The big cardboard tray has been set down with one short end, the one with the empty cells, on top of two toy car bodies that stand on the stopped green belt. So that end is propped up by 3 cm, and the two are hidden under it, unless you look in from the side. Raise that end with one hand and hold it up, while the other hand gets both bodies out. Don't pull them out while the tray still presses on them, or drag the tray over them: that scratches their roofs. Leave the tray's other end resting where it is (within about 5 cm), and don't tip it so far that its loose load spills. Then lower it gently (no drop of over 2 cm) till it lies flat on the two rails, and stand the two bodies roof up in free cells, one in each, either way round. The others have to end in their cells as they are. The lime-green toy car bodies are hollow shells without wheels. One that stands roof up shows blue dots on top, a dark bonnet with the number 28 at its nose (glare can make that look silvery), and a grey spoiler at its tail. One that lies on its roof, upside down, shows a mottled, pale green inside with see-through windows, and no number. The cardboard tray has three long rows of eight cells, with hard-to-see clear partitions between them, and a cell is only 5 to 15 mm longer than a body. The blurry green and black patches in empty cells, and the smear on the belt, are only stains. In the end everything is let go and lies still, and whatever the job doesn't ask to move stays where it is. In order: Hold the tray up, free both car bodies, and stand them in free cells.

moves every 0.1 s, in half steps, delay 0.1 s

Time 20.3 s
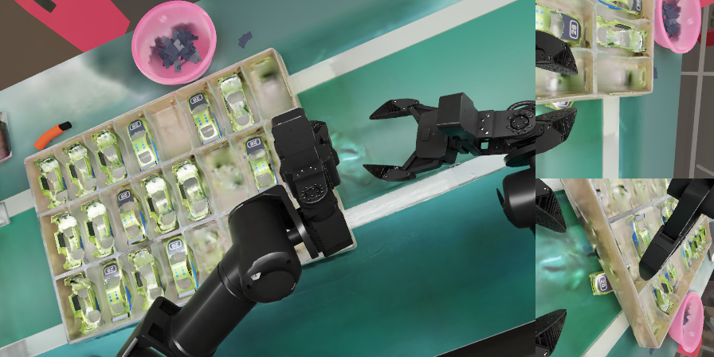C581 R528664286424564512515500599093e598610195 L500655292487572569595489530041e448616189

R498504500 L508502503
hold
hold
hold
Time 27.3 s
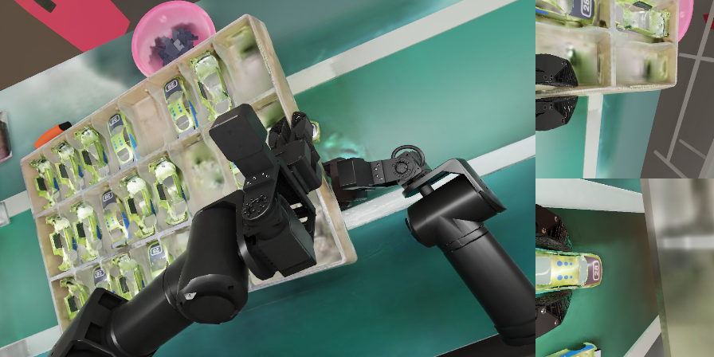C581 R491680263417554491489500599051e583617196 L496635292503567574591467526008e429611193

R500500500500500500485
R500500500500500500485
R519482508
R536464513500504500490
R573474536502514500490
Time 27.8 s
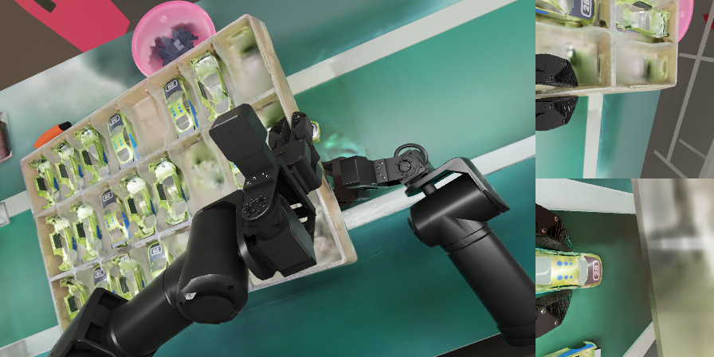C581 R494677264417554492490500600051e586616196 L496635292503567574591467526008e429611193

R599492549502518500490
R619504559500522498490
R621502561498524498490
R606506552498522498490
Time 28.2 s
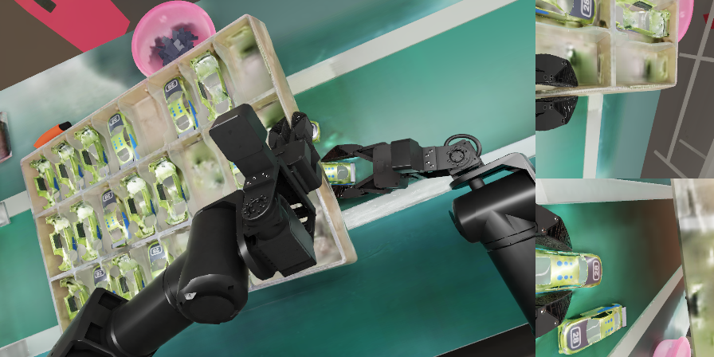C581 R513675273416554502503500600051e591614194 L496635292503567574591467526008e429611193

R591506545500518498490
R562520530500510500490
R541530520
R519520510500502500514
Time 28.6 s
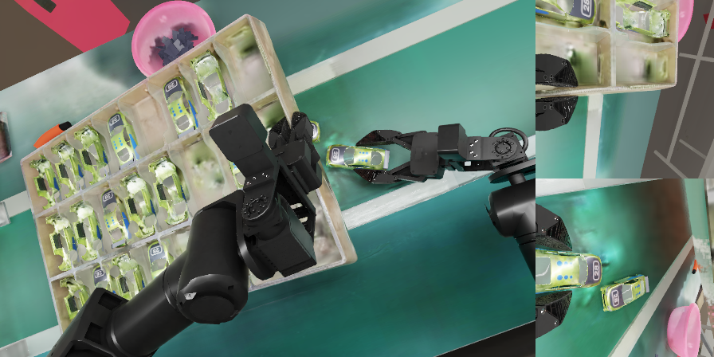C581 R528678281417554511513500599051e595612195 L496635292503567574591467526008e429611193

R505506505500500500512
R502500502500500500510
hold
hold
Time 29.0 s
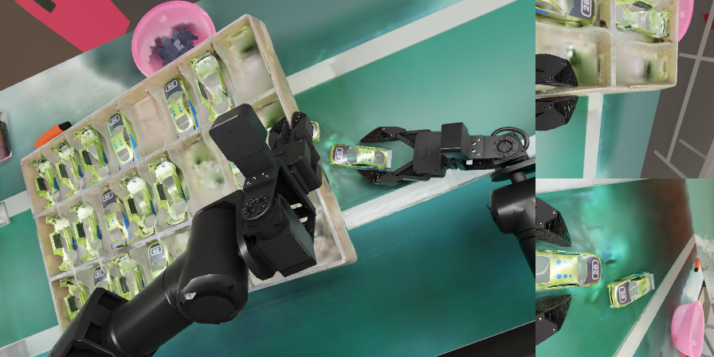C581 R530680282417554511513500599061e594612196 L496635292503567574591467526008e429611193

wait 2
R500476500500500500506
R500452500500500500506
R476442520502498498509
R451448534501496496507
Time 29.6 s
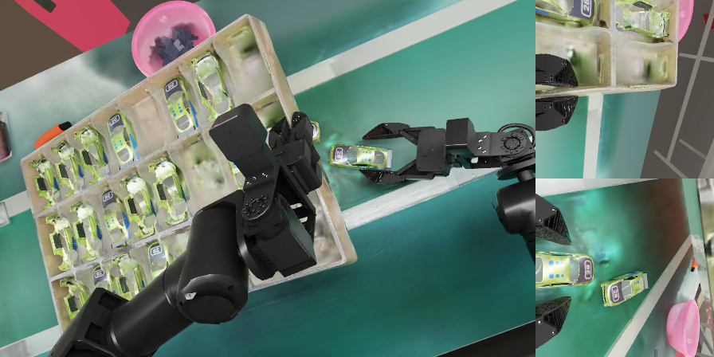C581 R529674283417555511513501599067e595611196 L496635292503567574591467526008e429611193

R421466555501492494500
R406488566503490492500
R402502555503484486500
R409510540500480480500
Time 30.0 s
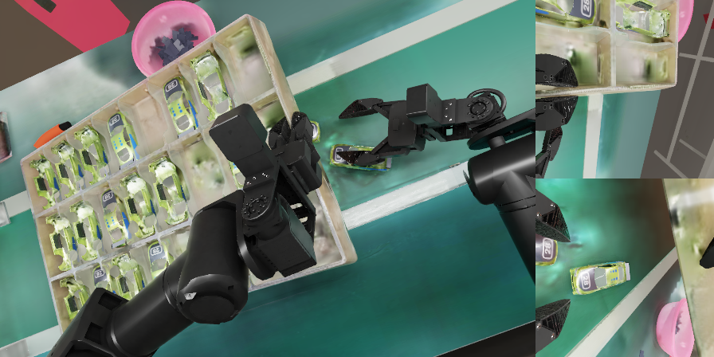C581 R515670293420560506508500600072e590613207 L496635292503567574591467526008e429611193

R427508523501480482500
R445506512501484486500
R473506503499492492500
R489500504
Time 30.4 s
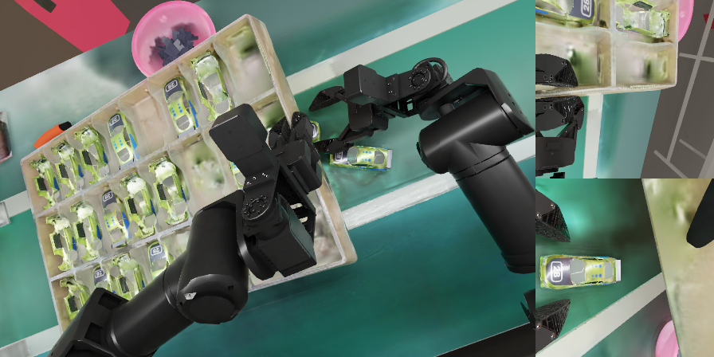C581 R502672297428569497496500600072e582612220 L496635292503567574591467526008e429611193

hold
hold
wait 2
R480508500
R462514497
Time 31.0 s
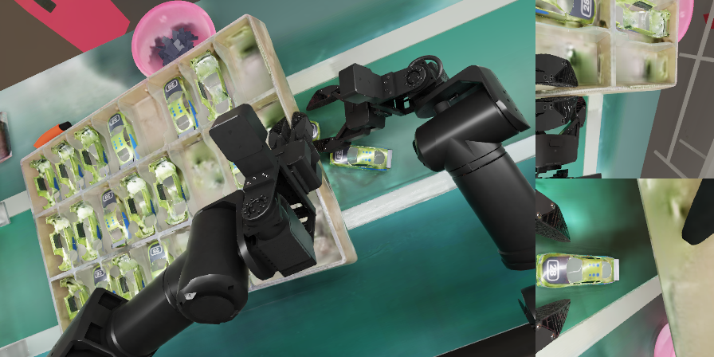C581 R501673297428570497495500600072e581612221 L496635292503567574591467526008e429611193

R460522497
R470528499
R480530498500500500493
R484528499500500500493
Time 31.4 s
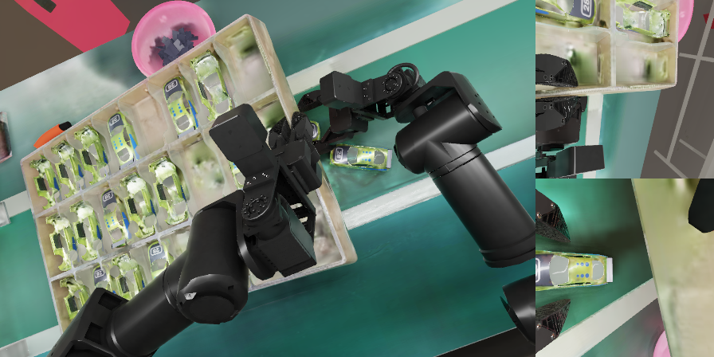C581 R494677297428569497495500600072e577613222 L496635292503567574591467526008e429611193

R494518501498500500465
R498506502500500500468
R498498502500500500476
R498498500500500500485
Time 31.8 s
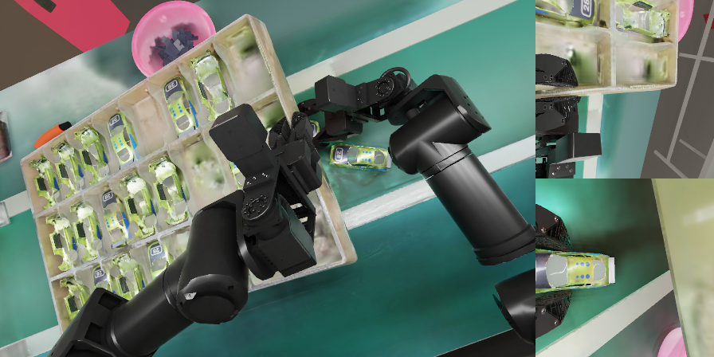C581 R493680297428570496495500600051e575614223 L496635292503567574591467526008e429611193

R498498500500500500485
R498500500500500500485
R518480503500502500490
R537458507500504500490
R576452520502520500490
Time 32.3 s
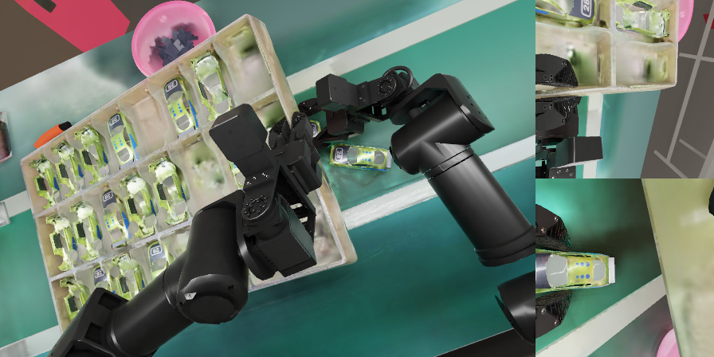C581 R495678297428570497496500600051e577614221 L496635292503567574591467526008e429611193

R601456525502534500490
R612460523500538500490
R606456522500536500490
R584464518500528500490
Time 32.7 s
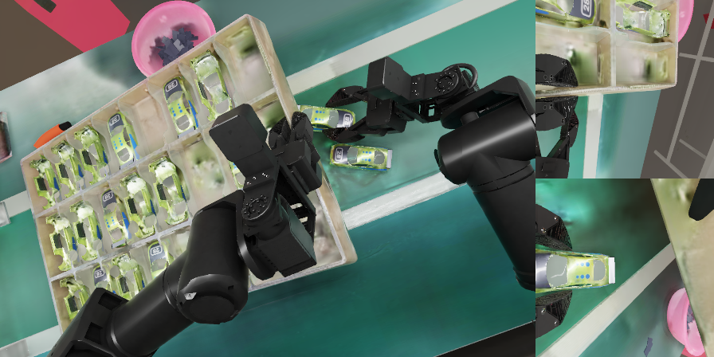C581 R514668301429570513518501598051e586613213 L496635292503567574591467526008e429611193

R565474514502520500490
R533486506502510500490
R514496503
hold
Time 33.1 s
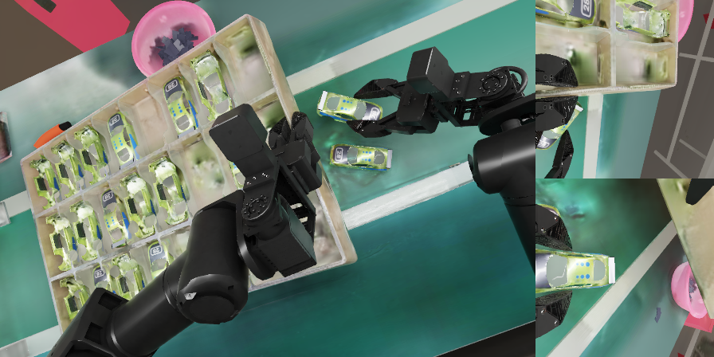C581 R524664303431569521530500596051e590613207 L496635292503567574591467526008e429611193

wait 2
R504498501500506500490 L502508502500498502493
R506496501500510500490 L504514503
R506494499500510500490 L508532501499500506493
R510494500500514500490 L509544504497500508493
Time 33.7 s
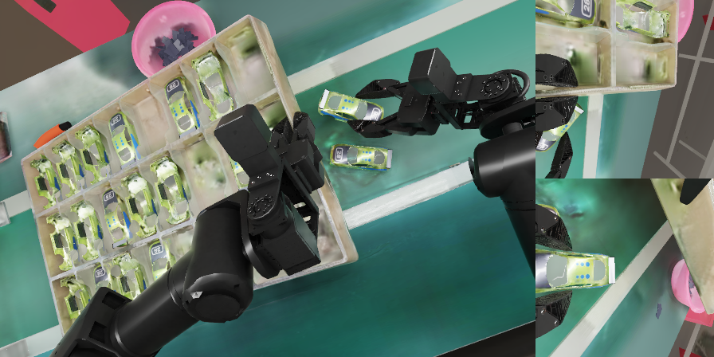C581 R525664303432569524534500594051e590613205 L497636292502567574591468526008e430611193

R510494500500518500490 L511558504494500509493
R511494498500518500490 L511564504496500511493
R513490498500520500490 L512574502495500513493
R514490499500522500490 L512580502494500513493e526498511
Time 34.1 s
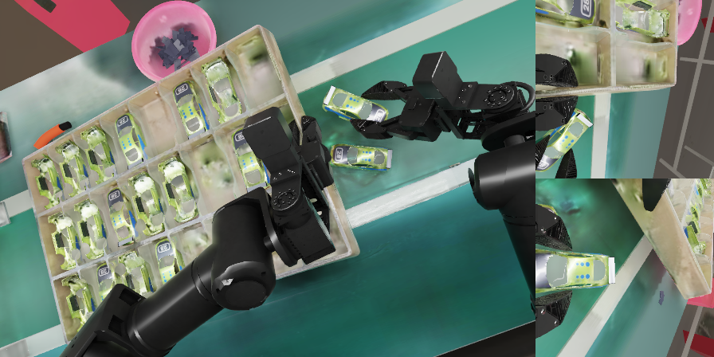C581 R527662303436570532545500589051e588615201 L500647293498569573593475527008e434612194

R513490498500522500490 L510580502494498513493e528498513
R515492497500522500490 L506578503495498515493
R514490499500522500490 L504574503495500515493
R514490499500522500490 L502572502495500513493
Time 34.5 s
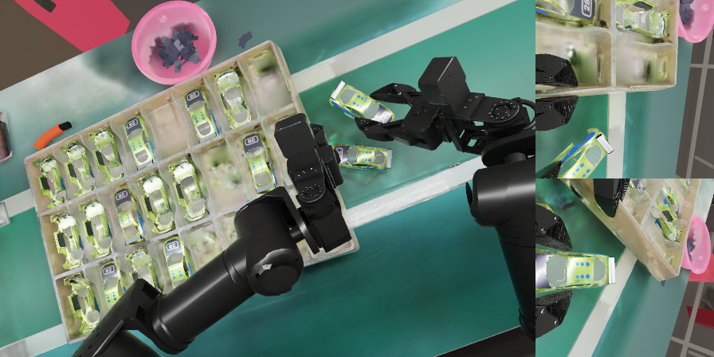C581 R531661303443570543560500580051e584617195 L503665294491571570595485527008e441612196

R513488498502522500490 L498562502496498511493
R515490497500522500490 L496554499496498509493
R515490497500522500490e493502480 L496538499497500508493
R514490499502522500490e495500483 L494528499497500506493
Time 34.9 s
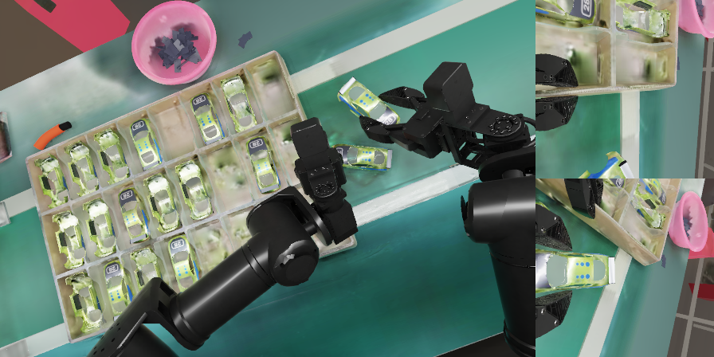C581 R533659303449570551570500571051e580618191 L504674294488572568596490528008e446611197

R513492496500518500490 L493512503499498504519
R511494496498518502490 L493504503501498504519
R510492500500516500490 L492476501501500504521
R508492499502512500490e498500491 L485456493497500504512e482498501
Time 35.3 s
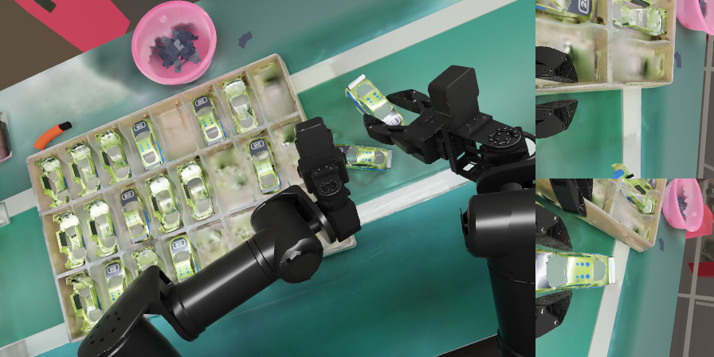C581 R536658303456570557579500561051e578619188 L505674295487572569596490528022e445608201

R507494497500510500490e507498493 L473424501499498504514e471496501
R509498496498508500490 L462408505499494504510
R479498490500508500490 L420428524505492507509
R453500479500508500490 L381452539510490510505
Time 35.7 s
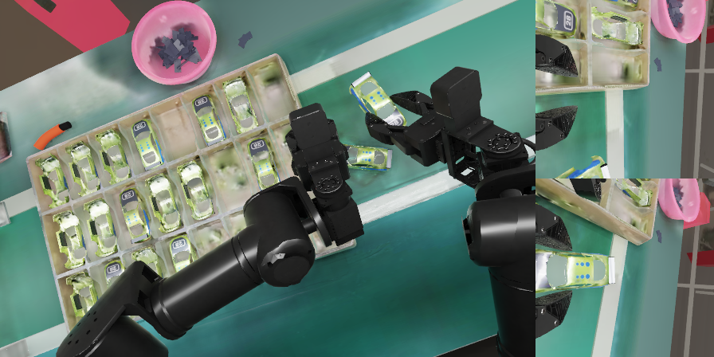C581 R537657303461570560583500555051e577619187 L501657296486571569596491528037e439607203

R413502464500506502490e463506479 L350478542510486514505
R400504457500508500490e456506476 L352480544510486512500
R383504448500506502490 L351484546510486512500e441496479
R378502447500508502490 L349484545510486512500e449496476
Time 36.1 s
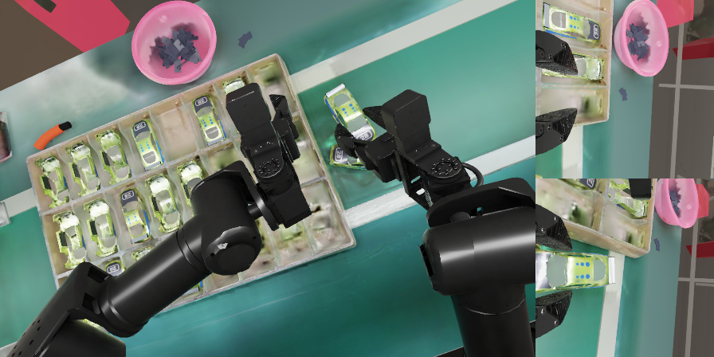C581 R521658296465569563587499549051e569620183 L476649306477562575594494534042e426603202

R374504444498508502490 L350490540508486510500
R374504444497508504490 L348488539510486512500
R380504447500508502490 L346484543510484514500
R382506448500508500490 L346484543510484512500e468492486
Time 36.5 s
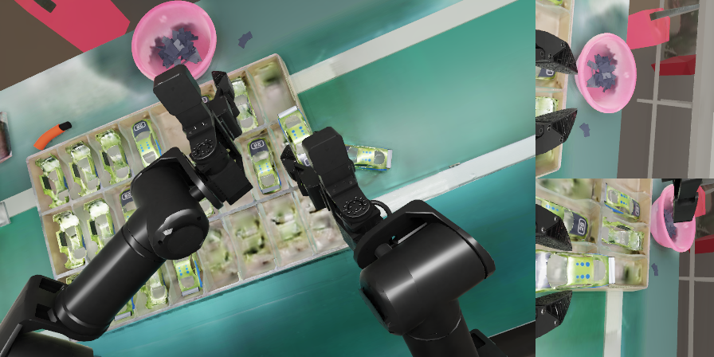C581 R496658286470569566591500542051e559621180 L449643316468553578592496540043e416601199

R378506447498506500490 L346484543510484512506e476496485
R378508447498506500490 L345492537508484510506
R386510455500504500490 L358494533508486510506
R395516454500502500490 L366490530508486512500
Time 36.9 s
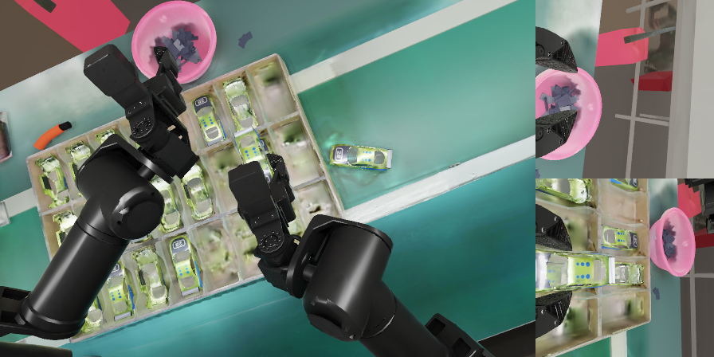C581 R473660276474569567594500535051e554622186 L423638327459543580588497547047e411599198

R421516467 L396496522504488509500
R438516474e483500546 L416500513501490506500
R470506488e492500531 L449506503499492504500e502504498
R491500496 L469508494498494502500e505508495
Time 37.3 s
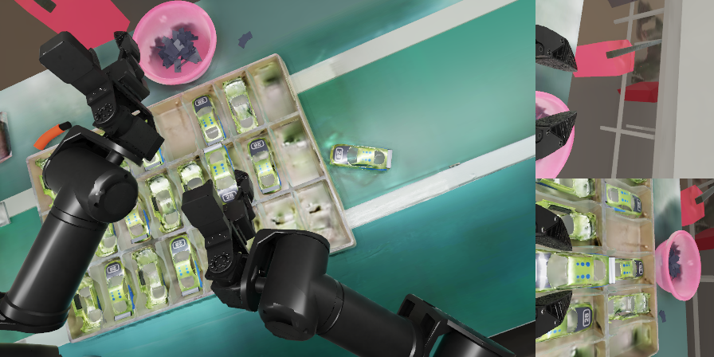C581 R458663270475569567594501534051e551622193 L406634332453537580586499551049e409596200

L488520490
L488516490
L488516490
L488516490
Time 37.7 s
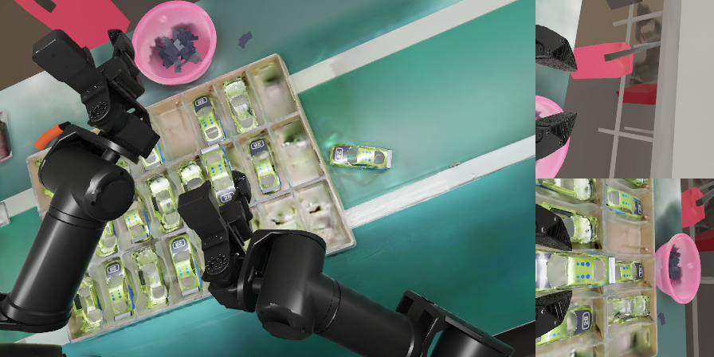C581 R457663270475569568594501535051e550622195 L405634332452537580586498552049e410597199

L487512492
L491508496
L494506497
hold
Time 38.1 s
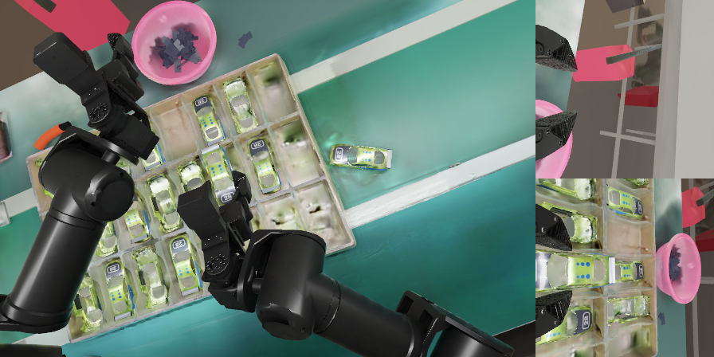C581 R457663270475569568594500535051e551622195 L404635332451538579585500553049e410597199

hold
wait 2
R507510505
R513522508500498500490
R511542506e529500528
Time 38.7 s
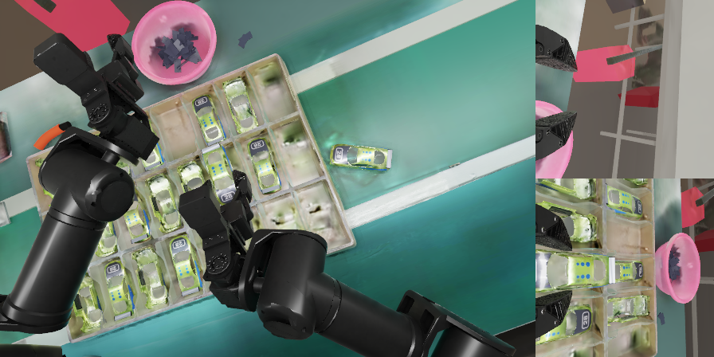C581 R458664271474569568594500535051e551622195 L404636331451538579585500553049e410597199

R506552503e527500531
R502548498
R499540496
R500536498
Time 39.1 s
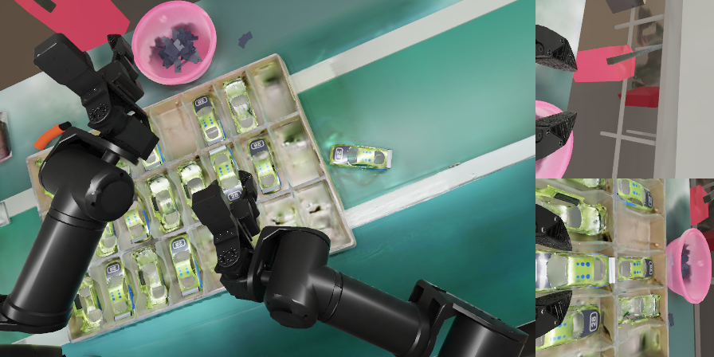C581 R459672271474569568594500535051e555622199 L403636331451538579585500553049e410597199

R502534498e513498527
R500520498e511498526
R502508502
hold
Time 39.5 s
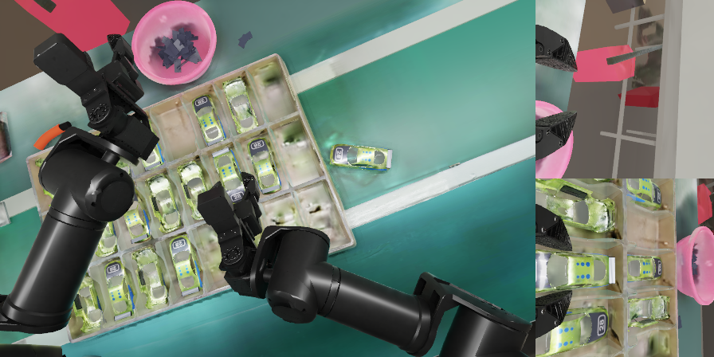C581 R459677271474569568594500535051e557622202 L403636331451538579585500553049e410597199

hold
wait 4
R500500500500500500514
R500500500500500500508
R500500500500500500506
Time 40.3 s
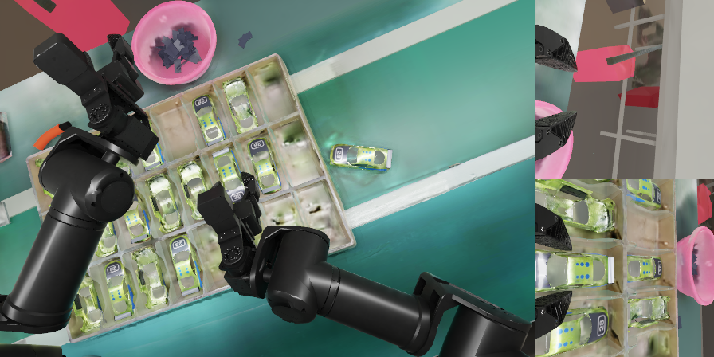C581 R459677271474569568594500535055e557622202 L404636331451538579585500553049e410597199

hold
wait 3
R500474500
R500450500
R501420504
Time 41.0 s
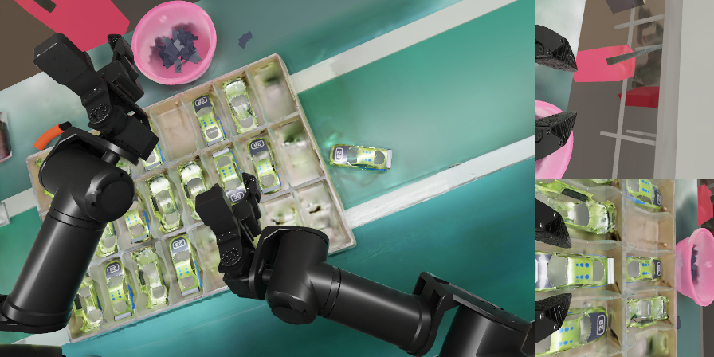C581 R459675271474570567593500536058e557621203 L404636331451538579585500553049e410597199

R505406505500498500500e507496528
R545430512498480498500e564488552
R589460523497462493500
R622488531496456489505
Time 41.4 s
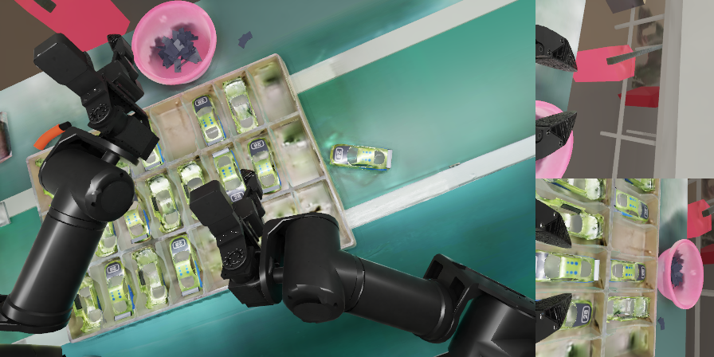C581 R464661270468572562588499547058e565619210 L404636331451538579585500553049e410597199

R622492531496454491505
R627500529496452487507
R627502527494452487500e626402546
R627502529494452487505e614390533
